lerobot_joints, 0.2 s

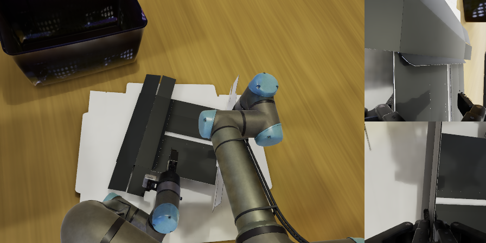R joints -90 -102 -100 -69 92 13, 545 -368 181, -3 4 -100, 22 97 3, 4. L joints -125 -127 -127 36 107 78, 485 -167 69, 80 -19 -57, 56 -13 82, 85. Camera 136 -5 1114, 43 -18 -88, -8 -98 16
{"right_j1.pos": -90.4, "right_j2.pos": -102.4, "right_j3.pos": -100.1, "right_j4.pos": -69.4, "right_j5.pos": 91.9, "right_j6.pos": 13.2, "right_grip.pos": 4, "left_j1.pos": -125.0, "left_j2.pos": -127.1, "left_j3.pos": -126.8, "left_j4.pos": 36.5, "left_j5.pos": 107.5, "left_j6.pos": 77.7, "left_grip.pos": 97}

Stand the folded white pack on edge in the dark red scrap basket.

{"right_j1.pos": -90.7, "right_j2.pos": -103.9, "right_j3.pos": -99.0, "right_j4.pos": -70.5, "right_j5.pos": 92.2, "right_j6.pos": 12.9, "right_grip.pos": 0, "left_j1.pos": -125.0, "left_j2.pos": -127.1, "left_j3.pos": -126.8, "left_j4.pos": 36.5, "left_j5.pos": 107.5, "left_j6.pos": 77.7, "left_grip.pos": 97}
